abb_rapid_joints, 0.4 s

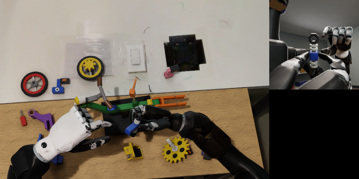R joints -37 -25 36 1 70 6 31, 357 -13 283, -47 59 66, 70 70 -13, 15, tips 15 91 168, 13 125 187, 6 91 124, -8 97 116, -31 110 118. L joints -31 25 -1 -31 10 -10 -33, 333 53 320, 1 -92 -39, 46 -34 82, 33, tips -12 94 163, -12 150 170, -3 110 116, 11 112 111, 35 114 109. Camera 139 15 1118, 35 -4 -94, -12 -99 0
T_ROB_R: MoveAbsJ [-36.5,-25.1,36.1,1.1,69.8,6.5,31.0], vmax, fine, tool0;
T_ROB_R: g_MoveTo 15.1;
T_ROB_R: Set_thumb [15.5,90.6,168.0];
T_ROB_R: Set_index [13.5,124.6,187.2];
T_ROB_R: Set_middle [6.2,91.4,123.9];
T_ROB_R: Set_ring [-8.5,96.9,116.3];
T_ROB_R: Set_little [-30.5,110.3,118.3];
T_ROB_L: MoveAbsJ [-30.7,25.3,-1.3,-31.3,10.4,-10.0,-32.6], vmax, fine, tool0;
T_ROB_L: g_MoveTo 32.9;
T_ROB_L: Set_thumb [-12.0,94.3,163.4];
T_ROB_L: Set_index [-12.3,149.5,170.1];
T_ROB_L: Set_middle [-3.3,110.4,115.7];
T_ROB_L: Set_ring [10.9,112.1,111.1];
T_ROB_L: Set_little [34.5,113.6,109.3];

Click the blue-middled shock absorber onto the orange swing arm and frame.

T_ROB_R: MoveAbsJ [-40.0,-27.0,38.4,2.9,70.4,5.5,32.8], vmax, fine, tool0;
T_ROB_R: g_MoveTo 0.0;
T_ROB_L: MoveAbsJ [-28.5,24.0,-2.8,-28.5,12.9,-15.4,-26.1], vmax, fine, tool0;
T_ROB_L: g_MoveTo 40.4;
T_ROB_L: Set_index [-12.3,149.2,170.0];
